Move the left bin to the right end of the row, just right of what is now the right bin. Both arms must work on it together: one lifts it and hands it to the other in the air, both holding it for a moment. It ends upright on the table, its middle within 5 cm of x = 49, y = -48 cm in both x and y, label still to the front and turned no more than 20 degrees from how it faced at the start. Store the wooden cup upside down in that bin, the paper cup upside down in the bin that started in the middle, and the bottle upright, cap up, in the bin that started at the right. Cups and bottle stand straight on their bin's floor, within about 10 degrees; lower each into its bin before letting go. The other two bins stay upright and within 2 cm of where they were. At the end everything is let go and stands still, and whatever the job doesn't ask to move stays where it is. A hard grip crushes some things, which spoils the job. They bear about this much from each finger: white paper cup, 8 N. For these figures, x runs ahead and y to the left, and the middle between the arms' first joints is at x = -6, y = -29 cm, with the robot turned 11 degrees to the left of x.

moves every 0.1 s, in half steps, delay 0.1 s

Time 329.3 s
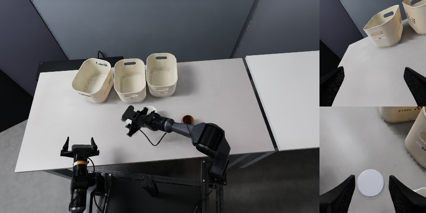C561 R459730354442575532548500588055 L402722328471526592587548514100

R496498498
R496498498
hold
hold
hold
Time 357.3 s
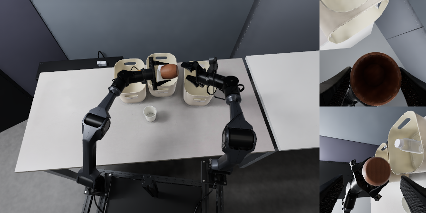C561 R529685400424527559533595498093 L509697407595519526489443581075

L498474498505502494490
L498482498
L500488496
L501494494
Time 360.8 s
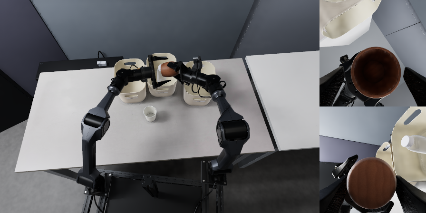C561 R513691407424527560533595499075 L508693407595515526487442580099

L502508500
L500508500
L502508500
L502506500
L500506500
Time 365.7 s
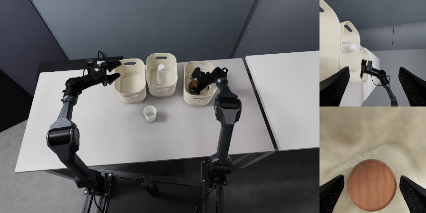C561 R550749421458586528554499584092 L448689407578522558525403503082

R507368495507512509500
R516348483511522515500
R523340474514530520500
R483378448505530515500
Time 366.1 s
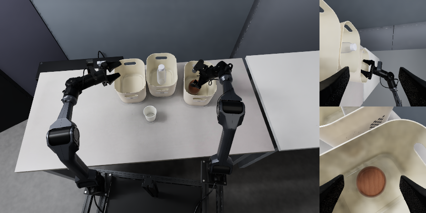C561 R551726420456581538562497579092 L448689407578522558525403503082

R437420423493526509500
R397470409484516500500
R381498406483510492500
R381510408485508488505
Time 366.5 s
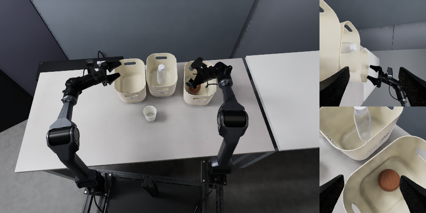C561 R537717406457582537569504572092 L448689407578522558525403503082

R384512410489508489505
R384514414495508489500
R384514416499506492500
R386518416505504494500
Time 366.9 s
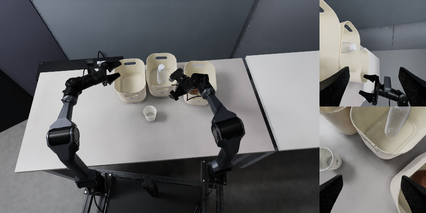C561 R515720390463587532570504571096 L448689407578522558525403503082

R386522418506504497500
R391524425508502499500
R396526431508500503500
R421520448508500505500
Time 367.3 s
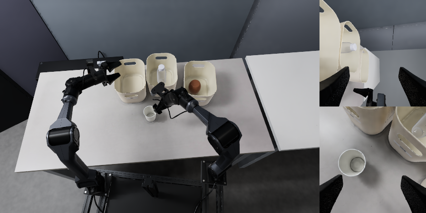C561 R495726374464587533569501572096 L448689407578522558525403503082

R441516464508500505500
R469510485506500503500
R488504499
R499502506
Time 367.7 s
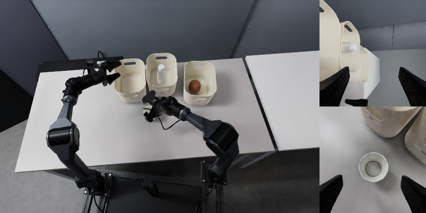C561 R487727369462586535569502573096 L448689407578522558525403503082

R501502506
R501502506
R501502506
R501502506
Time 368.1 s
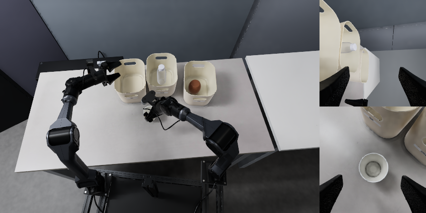C561 R488727369462586535569501573096 L448689407578522558525403503082

R500502504
hold
hold
hold
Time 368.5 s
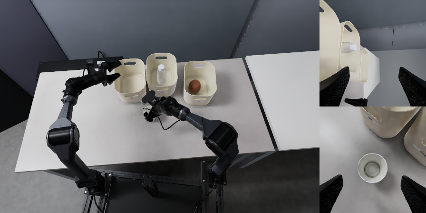C561 R488728370462586535569500572096 L448689407578522558525403503082

hold
R493520507
R486542515
R482564520
R480576520
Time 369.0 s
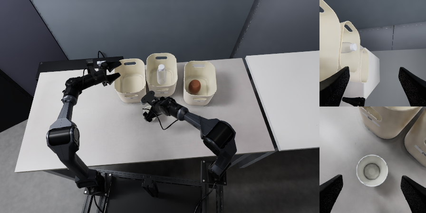C561 R486733372463586536569500572096 L448689407578522558525403503082

R480574518500500500492
R480568516500500500492
R485550513
R489534507
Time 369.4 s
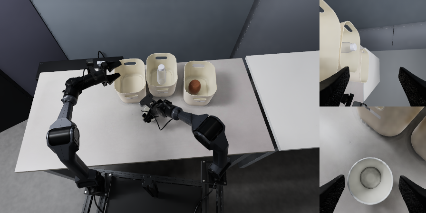C561 R483745375463586536569500572089 L448689407578522558525403503082

R494516503
R496506500
hold
hold
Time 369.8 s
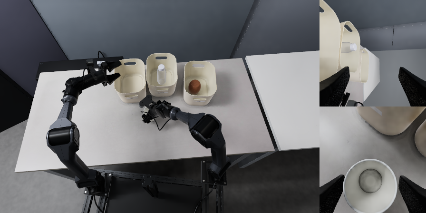C561 R483747376463586536569500572089 L448689407578522558525403503082

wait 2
R500500498500500500495
R500500500500500500495
R500500500500500500495
R502500500500500500495
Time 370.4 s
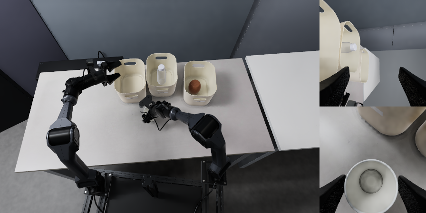C561 R482747376463586536569500572084 L448689407578522558525403503082

R500500500500500500495
R500500500500500500495
R500500500500500500495
R500500500500500500495
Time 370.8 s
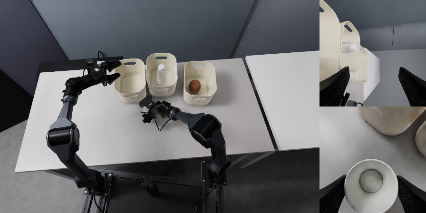C561 R482748376463586536569500572077 L448689407578522558525403503082

R500500500500500500495
R500500500500500500495
R500500500500500500495
R500500500500500500495
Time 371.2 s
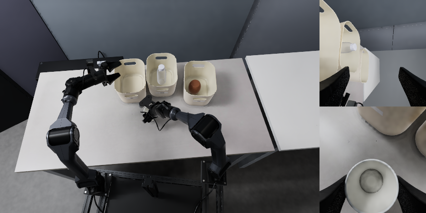C561 R482748376463586536569500572072 L448689407578522558525403503082

R500500500500500500495
hold
R500474500498502502509
R500446500
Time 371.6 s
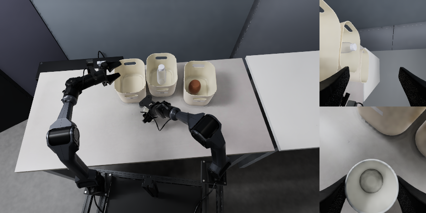C561 R483747376463586536569500572072 L448689407578522558525403503082

R500426502487520511500
R497410508478536522500
R499416512469552531500
R503426512462556536500
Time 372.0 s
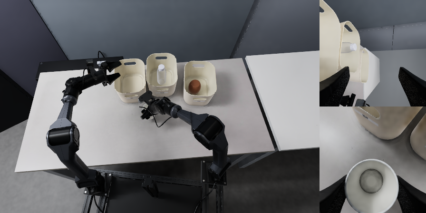C561 R482736377461586534578511561072 L448689407578522558525403503082

R503432514458556538500
R500432516458554540500
R500432522456552542500
R497432526455550544500
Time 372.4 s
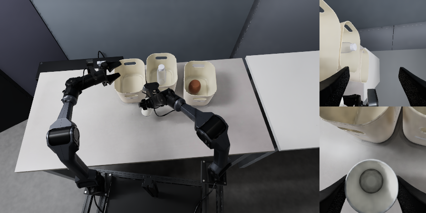C561 R482728380454584528588539528072 L448689407578522558525403503082

R496432536453546548500
R496436542453544548500
R495442548451540549500
R495444552453538552500
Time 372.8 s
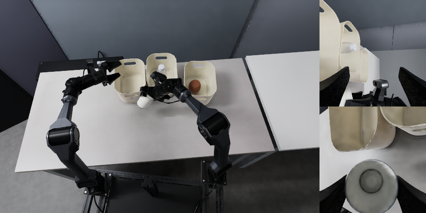C561 R482718387440576523577563493072 L448689407578522558525403503082

R494444558454534556500
R492442561456534558500
R492440563458532560500
R492436563458530560500
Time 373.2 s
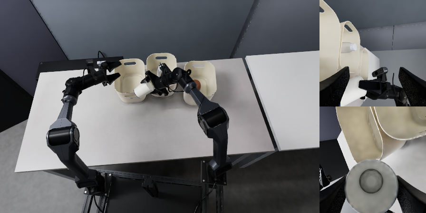C561 R481710398423561521550577461072 L448689407578522558525403503082

R494434564462528562500
R493432566463528565500
R494434562467524565500
R494434560472522561500
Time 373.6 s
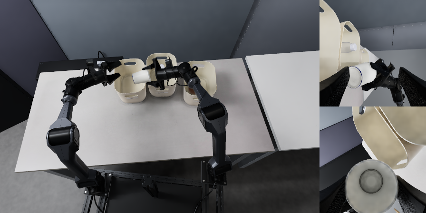C561 R480703410411538527514578439072 L448689407578522558525403503082

R497444548479516550500
R500452536486512541500
R502464522493508525500
R503474512499504514500
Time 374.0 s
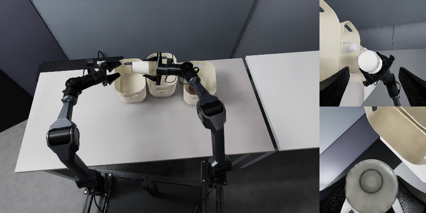C561 R478698416408521532492571430072 L448689407578522558525403503082

R505480507501500508500
R506482505503500506500
R506482503
R504484502
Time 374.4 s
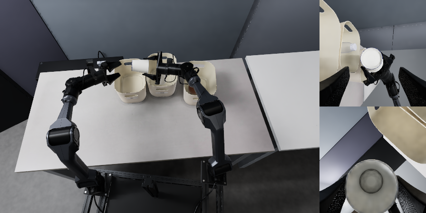C561 R478697417408519533490571430072 L448689407578522558525403503082

R504486500
R502490498
R500492498
R498494496
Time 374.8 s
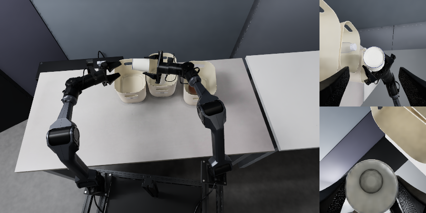C561 R479696417407518533488571431072 L448689407578522558525403503082

R498496496
hold
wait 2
L523504514498504496500
L546506527499506494500
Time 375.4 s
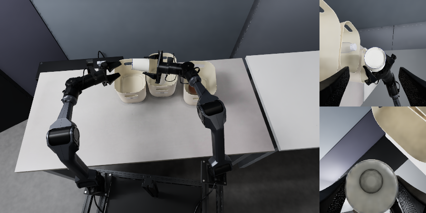C561 R479696417407517533489572431072 L448689407578521558525403503082

L570512539497508492500
L586514545497508490500
L588514543497504492495
L585514539499502494495
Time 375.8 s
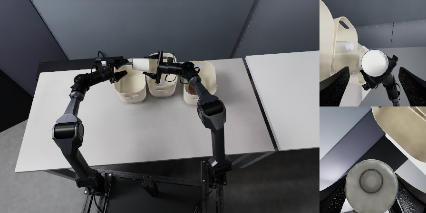C561 R479696417407517533489572431072 L459691413581520555522402503080

L565510529
L548506523
L527502515498500496495
L515500510498500496495
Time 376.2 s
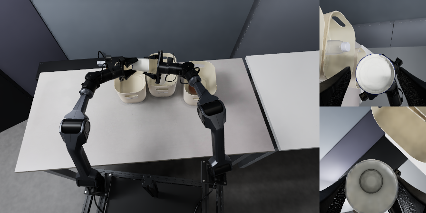C561 R479696417407517533489571431072 L468693417582520554521402503075

L510500505498500496495
L508500505500500498495
L508500503500500498495
L508500503500500498495
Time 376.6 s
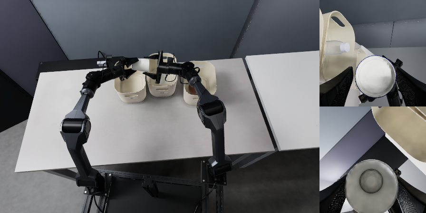C561 R479696417407517533489571431072 L468693417581519555521402503068

L508500503500500498495
L506500503500500498495
L502500500500500500495
L500500500500500500495
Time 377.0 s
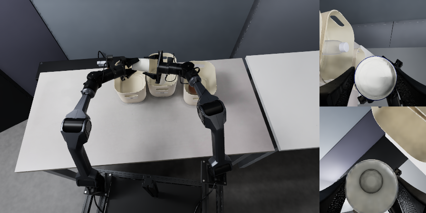C561 R479696417407517533489571431072 L469693417582519555520402504061

L500500500502500500495
L500500500502500500495
hold
L500500500500500500509
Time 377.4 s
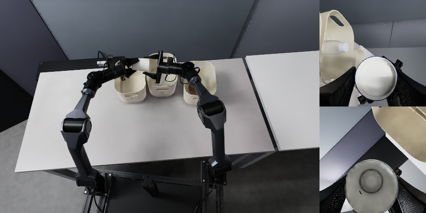C561 R479695417407517533489572431072 L469693417582518555520402503060

hold
hold
hold
hold
R500502500498500500528
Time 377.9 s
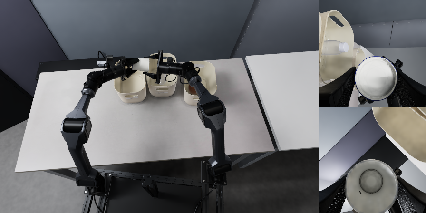C561 R479695417407517533489572431072 L469693417582518555520402503060

R500502500498500500528
R500500500500500500515
hold
hold
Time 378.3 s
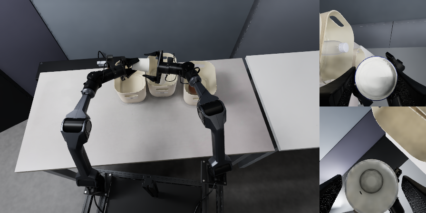C561 R479695417407517533488571431098 L469693417582518555520402503060

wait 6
R526500497 L496502502507504513500
R551500489 L491504505514510525500
R594496483500502498500 L483508508524516545500
R623488478500506498500 L475512508530522557500
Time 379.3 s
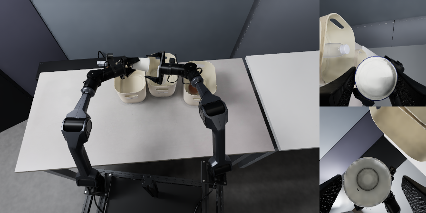C561 R486696415407518533489571430098 L469692419582523553530405496060

R632482471502512496500 L469516509535522568500
R628482467503518494500 L467520509537520572500
R600484470503518492500 L465520511537518574500
R575488475503516492500 L467520511537518576500
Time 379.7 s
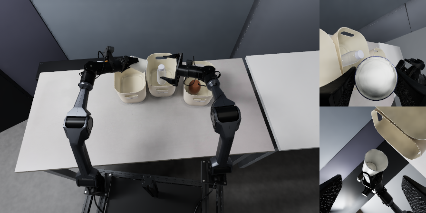C561 R507692411411519541484572432098 L464693421575542551560425472060

R542494486502510496500 L469520511536516578500
R521500494500506498500 L471520511536512578500
R508504501 L468520515536510578500
R506502503 L466518517538506578500
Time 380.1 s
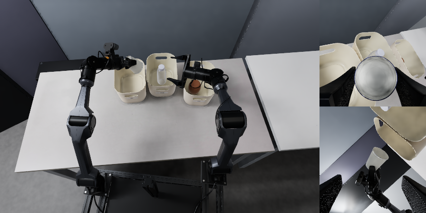C561 R512692408413520544483572433098 L460695423558560555581463455060

R506500505 L474558519525508569500
R506500505 L481594524514510560500
R506500505 L491630525498512544500
R504502502 L499658526485512533500
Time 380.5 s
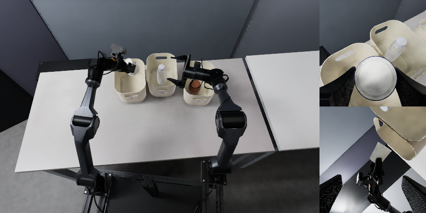C561 R512691408413520544483572433098 L458706426540571558585496447060

R504502502 L504668521479512526500
L504660517477512524500
L503626510482510520500
L499602506484510518500
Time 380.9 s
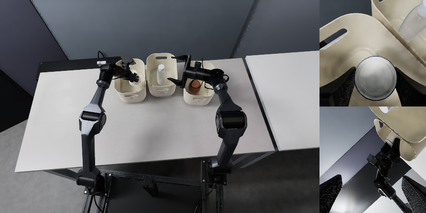C561 R512692409413521545483572433098 L459735429534582545581498442060

L496568502491508513500
L494546499495506510500
L494530501499502506500
L494524501
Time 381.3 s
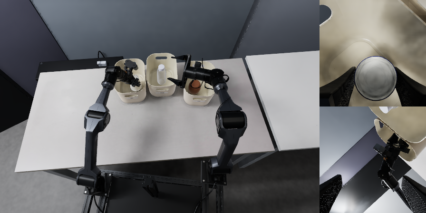C561 R512692409413521545483572433098 L459744428532586539580498440060

L494518501
L496510502
L496502502
L496500504
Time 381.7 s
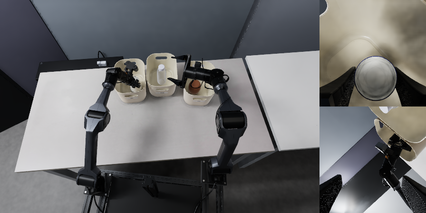C561 R512692409413521545483572433098 L459747428532586539580498440060

L496500502
L496498502
L496500502
hold
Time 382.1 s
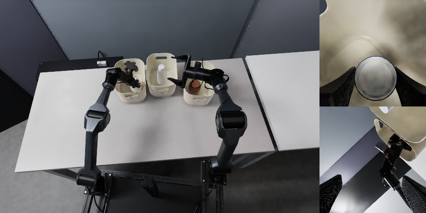C561 R512692409413521545483572433098 L459747429531586540580499440060

hold
hold
hold
hold
